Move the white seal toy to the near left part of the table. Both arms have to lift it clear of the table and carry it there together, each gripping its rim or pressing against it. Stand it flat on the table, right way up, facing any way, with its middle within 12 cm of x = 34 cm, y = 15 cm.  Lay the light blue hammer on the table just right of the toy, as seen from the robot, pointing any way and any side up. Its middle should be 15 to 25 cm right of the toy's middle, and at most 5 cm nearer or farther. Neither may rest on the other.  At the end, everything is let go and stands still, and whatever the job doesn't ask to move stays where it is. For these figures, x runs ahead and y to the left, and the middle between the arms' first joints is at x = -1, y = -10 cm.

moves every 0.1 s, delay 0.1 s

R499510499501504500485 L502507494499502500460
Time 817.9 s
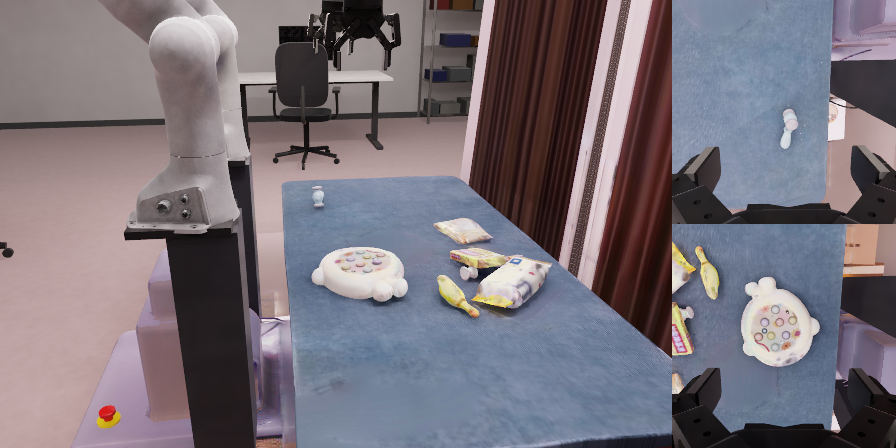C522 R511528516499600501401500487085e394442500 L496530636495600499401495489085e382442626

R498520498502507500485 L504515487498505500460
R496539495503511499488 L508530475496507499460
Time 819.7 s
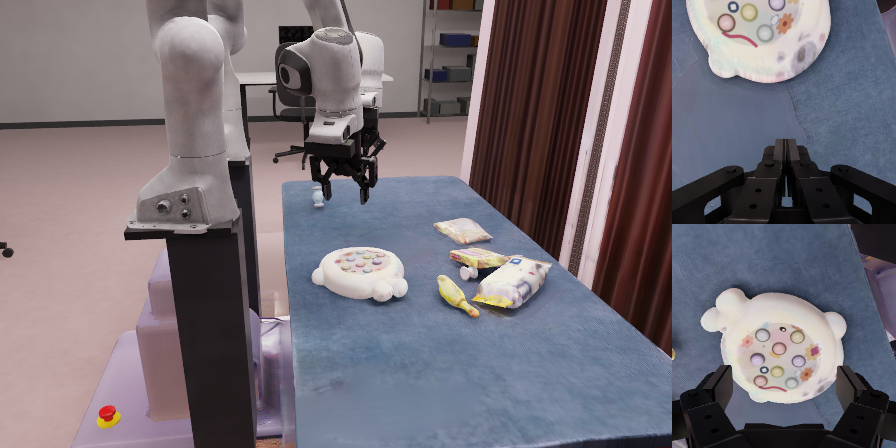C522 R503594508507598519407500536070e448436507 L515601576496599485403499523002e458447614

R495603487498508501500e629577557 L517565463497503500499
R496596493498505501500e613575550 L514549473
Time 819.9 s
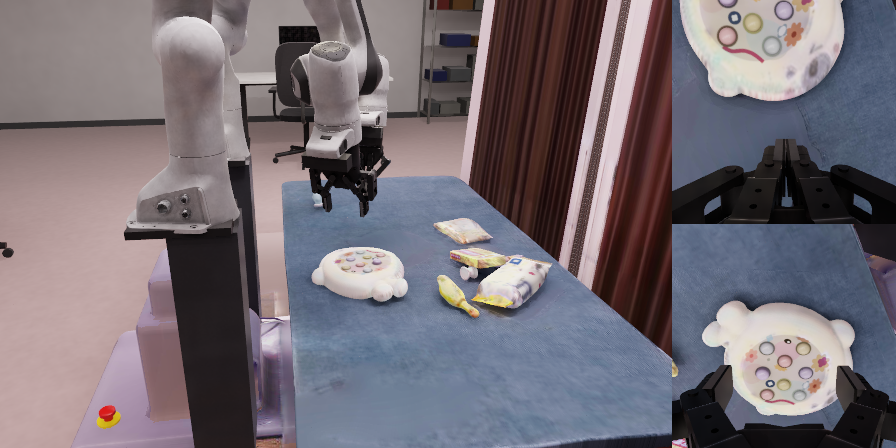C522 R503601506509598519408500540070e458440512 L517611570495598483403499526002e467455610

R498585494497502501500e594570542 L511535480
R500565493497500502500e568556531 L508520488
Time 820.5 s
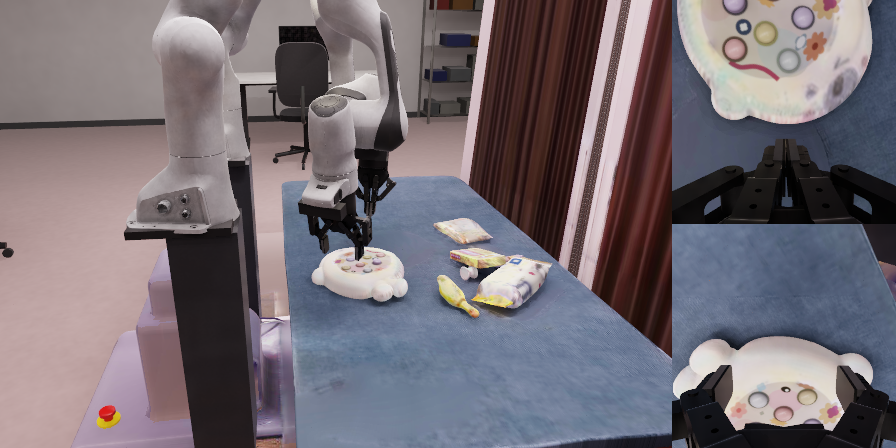C522 R501622505507598517410499544070e483457523 L520621564494598482403499526002e476464606

R502504499 L501504500
R500504499 L501504500
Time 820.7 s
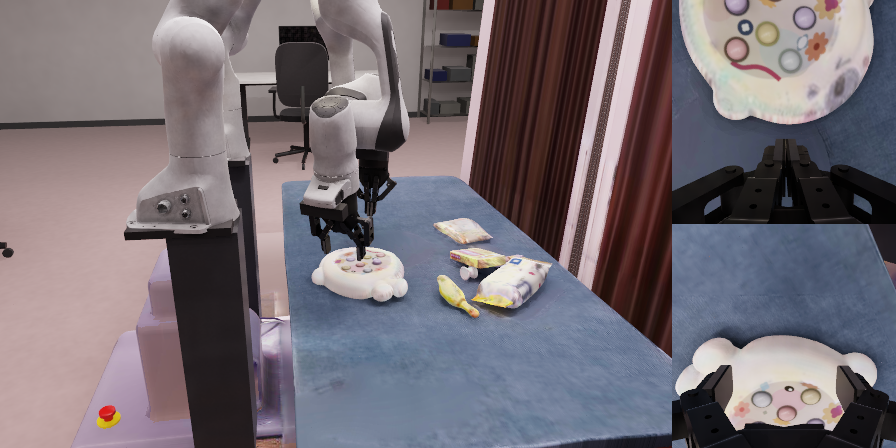C522 R502623505508598517410500544070e483457523 L520621564494598482403499526002e476464606

R499504499 L500504500
R498504499 L500503500
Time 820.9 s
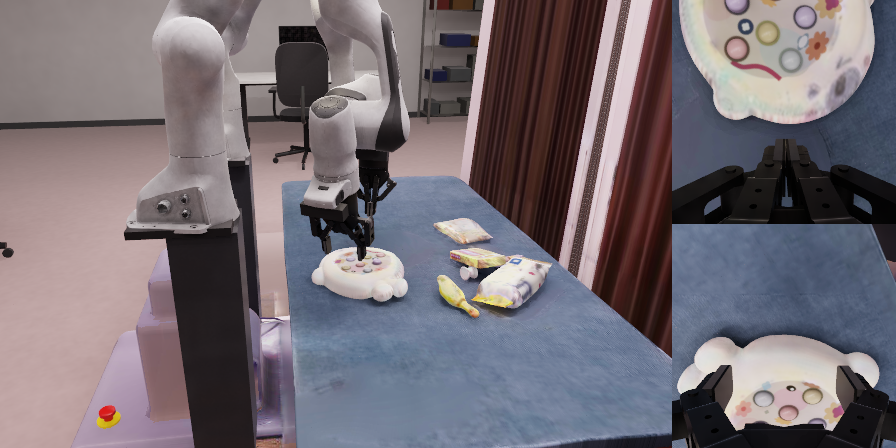C522 R502623505509598517410500543070e484458523 L520621564495598482404499526002e476465606

R499503500
hold
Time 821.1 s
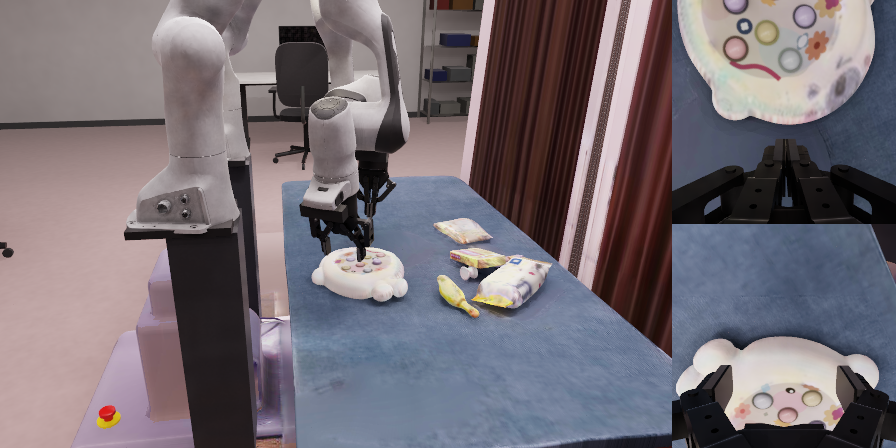C522 R502623504508598517410500543070e484458523 L520622564495598482404500526002e476465606

hold
hold
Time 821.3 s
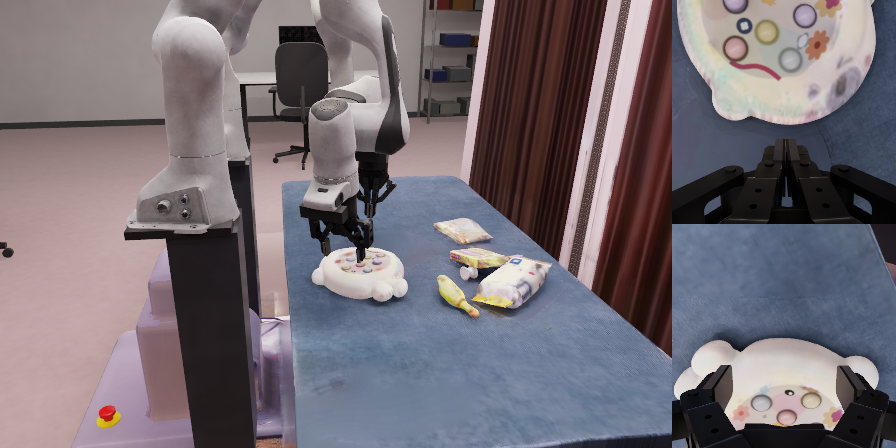C522 R502624504508598517410500543070e484459524 L520622564495598482404500527002e476465606

hold
hold
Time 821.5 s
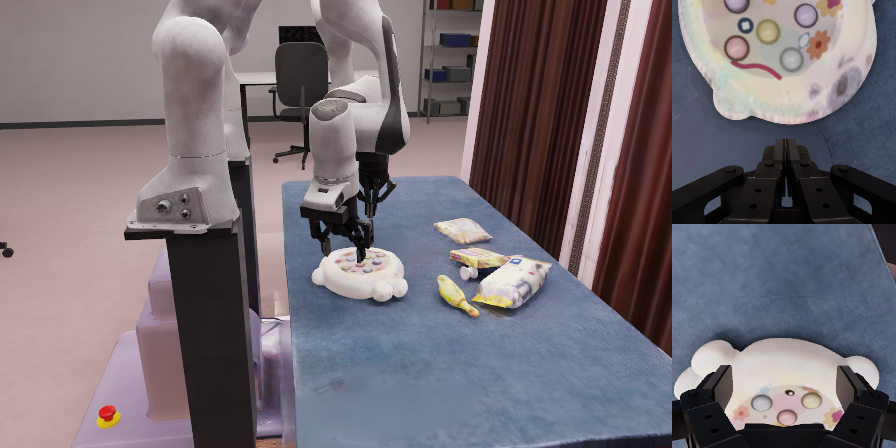C522 R502624504508598517410500543070e484459524 L520622564495598482404500526002e476465606

hold
R500511500 L500512500
R500524501 L501524501
R501541501 L502541501
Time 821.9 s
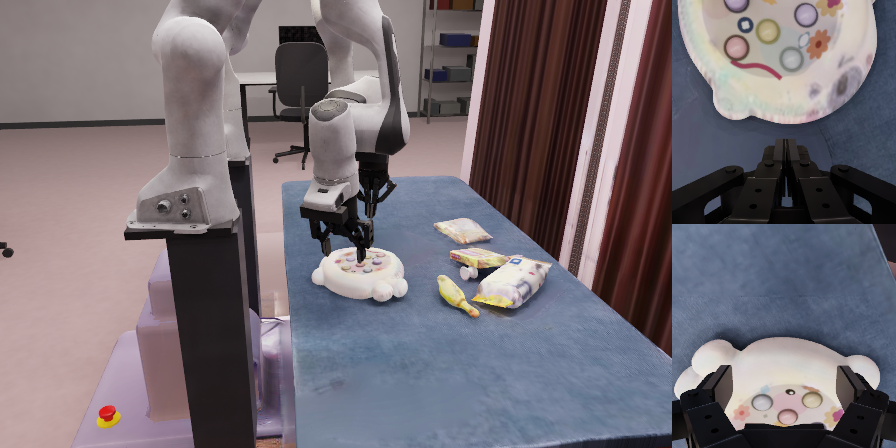C522 R502625505509598518410500544070e485459524 L520623564495598482404500527002e477466606

R500556500 L503555502
R500560499 L504558501
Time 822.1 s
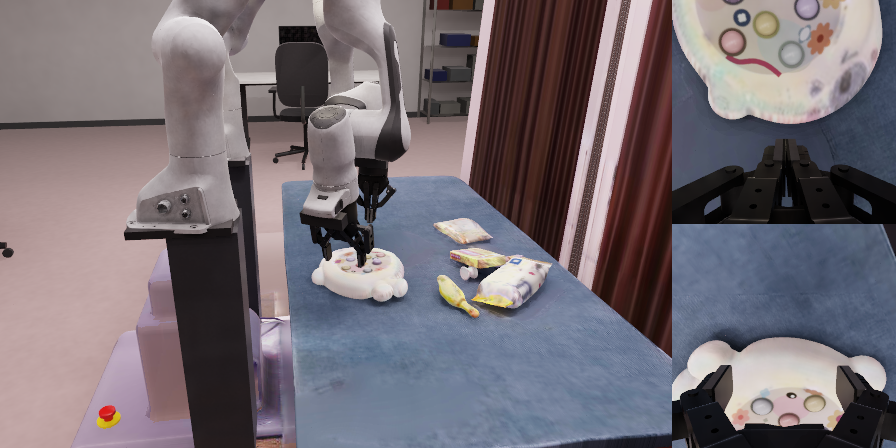C522 R503629506510598518410501544070e488463526 L520627565495598482404500527002e479470605

R499560498498499502500 L505557500
R500549497498499502500 L506545499
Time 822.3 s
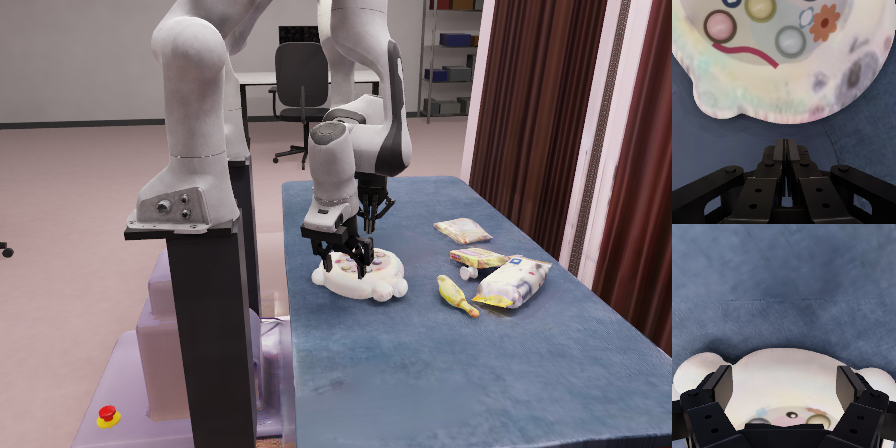C522 R503637506510598519410501544070e493471529 L520636566495598483404499526002e483476604

R500538498 L507533498
R501525499 L507520497
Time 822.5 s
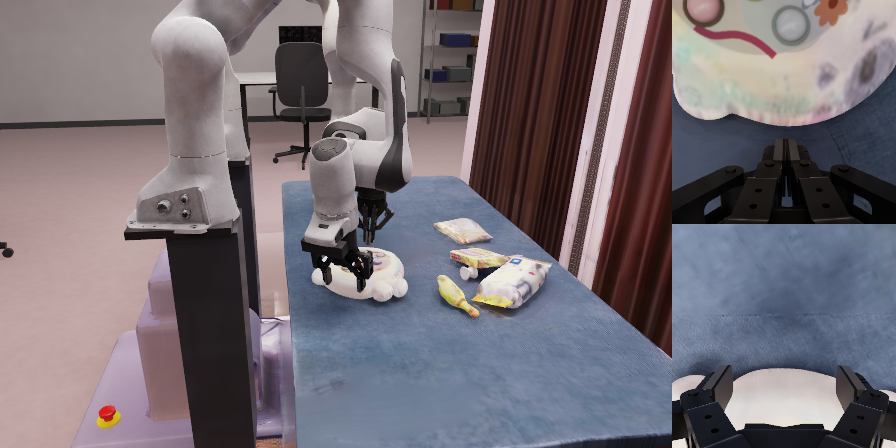C522 R502644505509598518410500544070e496478531 L520643566494598483403499526002e486482603

R501515501 L506511497
R501508502 L505504497
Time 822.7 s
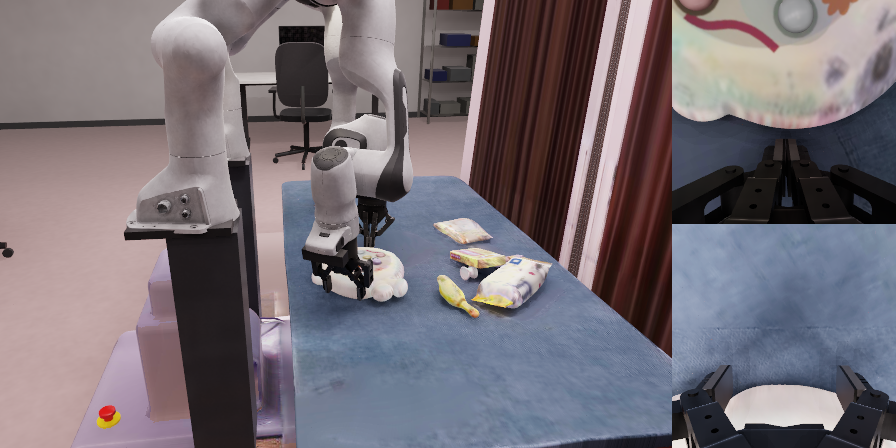C522 R503647505508598517410500544070e498482532 L520646566495598483403499526002e487486603

R500503503 L504501498
R500501503 L503499498
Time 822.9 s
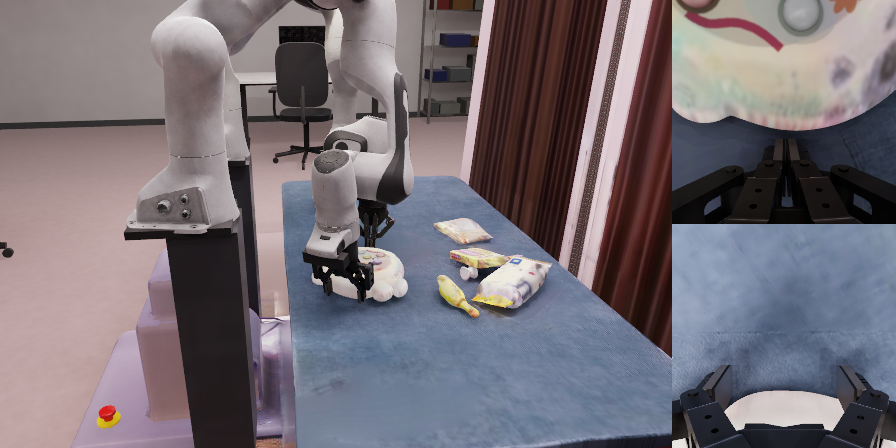C522 R503649505508598517410500544070e499483533 L521647566495598483403499526002e488487603

R499501504 L502499499
R499501503
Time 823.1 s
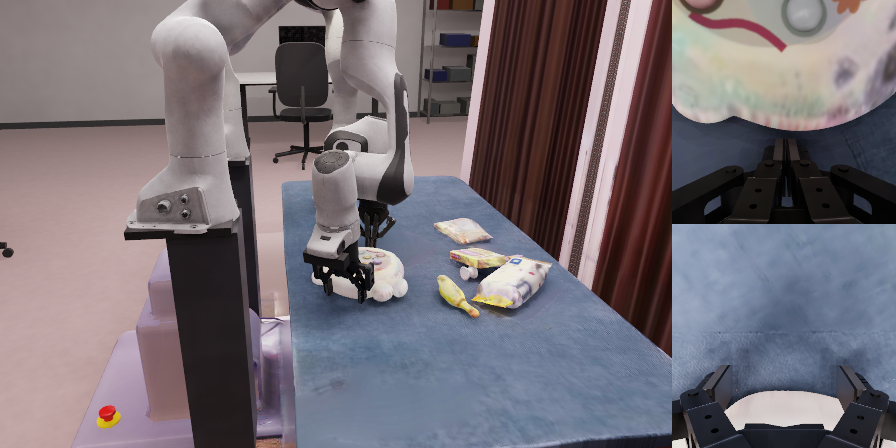C522 R503649505509598517410500544070e499483533 L521647565495598483403500526002e488487603

R499501503
R499501503
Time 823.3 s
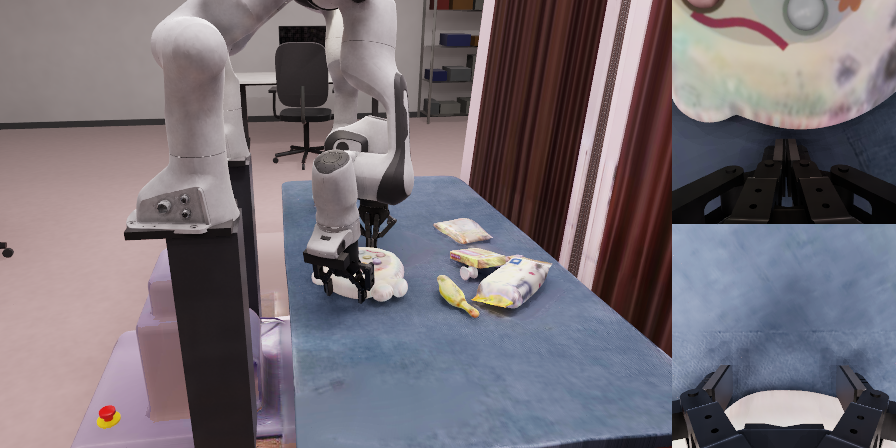C522 R503649505509598517410500544070e499483533 L521647566495598483404500527002e488487603

R498501503 L499500497
R499501502 L498500497
